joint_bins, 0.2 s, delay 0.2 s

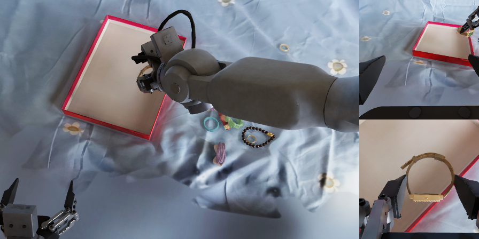R joints 18 72 -82 68 115 -21 29, 682 -3 87, 54 21 -81, 36 -93 0, 57. L joints 100 -72 -31 -129 -12 12 -1, 418 213 191, 95 -15 -26, -16 -99 -1, 98. Camera 101 6 997, 45 -5 -89, -12 -99 0

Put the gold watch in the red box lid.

121 144 136 109 121 124 129 40 128 128 128 128 128 128 128 255
